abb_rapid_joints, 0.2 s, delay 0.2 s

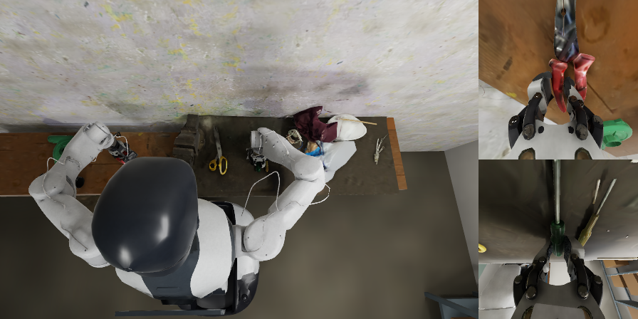R joints -2 -47 -30 -79 23 31 60, 353 -284 18, -24 -1 -97, 2 -100 0, 23. L joints 18 -35 2 -61 146 -45 58, 398 428 53, -14 -14 -98, -76 65 2, 21. Camera 75 -176 1242, 24 0 -97, -1 -100 0
T_ROB_R: MoveAbsJ [-2.2,-46.5,-30.0,-79.0,22.6,30.8,60.2], vmax, fine, tool0;
T_ROB_R: g_MoveTo 23.0;
T_ROB_L: MoveAbsJ [18.3,-35.1,2.3,-61.0,146.5,-45.4,57.6], vmax, fine, tool0;
T_ROB_L: g_MoveTo 21.2;

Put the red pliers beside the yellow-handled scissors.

T_ROB_R: MoveAbsJ [-1.9,-46.3,-30.1,-79.4,22.6,30.9,60.4], vmax, fine, tool0;
T_ROB_R: g_MoveTo 36.2;
T_ROB_L: MoveAbsJ [16.9,-32.1,0.2,-67.9,143.8,-53.0,55.4], vmax, fine, tool0;
T_ROB_L: g_MoveTo 0.0;
